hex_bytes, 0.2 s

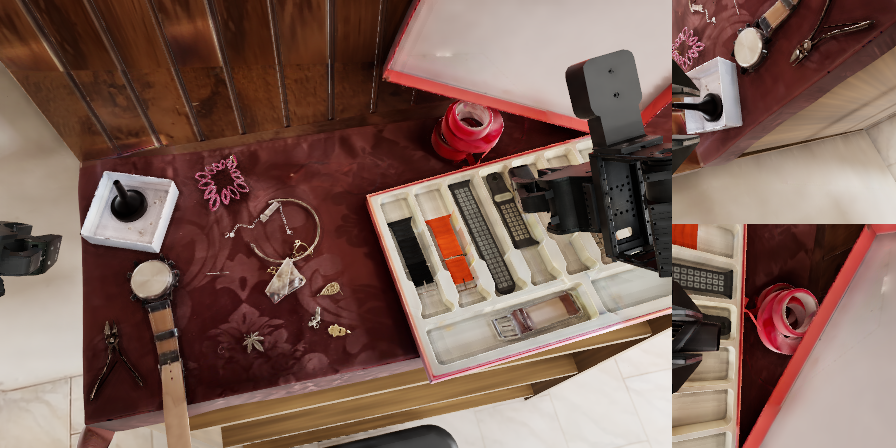R 225 566 318, -19 81 56, 95 0 32, 25. L -297 516 225, 16 87 47, -95 0 32, 29. Camera 627, 0 90 43, 100 0 0

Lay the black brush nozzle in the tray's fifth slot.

78E8F081C7C67F583FE0D800800800800800800B84
